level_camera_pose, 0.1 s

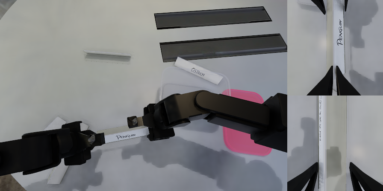R 23 509 95, -39 92 -8, -19 1 98, 56. L -128 464 57, 50 83 27, 18 20 -96, 5. Camera 562, 2 92 39, 100 -2 0
R506627274461592492481501598056 L468616264550583527518520404005

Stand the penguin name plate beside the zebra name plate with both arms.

R506627274461592492481501598053 L467616264549583527518520404000
